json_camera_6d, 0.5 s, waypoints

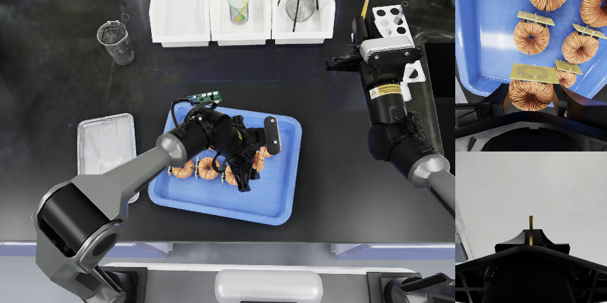R 245 -226 650, -11 -95 29, -99 11 0, 4. L 55 22 804, 39 30 87, -8 -93 36, 52. Camera 856, -7 -36 -93
{"right": {"position": [0.245, -0.226, 0.650], "rotation": [0.037, 0.292, 0.956, -0.994, 0.112, 0.005], "gripper": 0.004}, "left": {"position": [0.055, 0.022, 0.804], "rotation": [-0.918, 0.210, 0.336, -0.082, -0.930, 0.359], "gripper": 0.052}}

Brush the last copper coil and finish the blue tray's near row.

{"right": {"position": [0.244, -0.227, 0.651], "rotation": [0.048, 0.293, 0.955, -0.993, 0.120, 0.013], "gripper": 0.000}, "left": {"position": [0.074, 0.057, 0.846], "rotation": [-0.961, 0.054, 0.271, 0.049, -0.932, 0.359], "gripper": 0.012}}
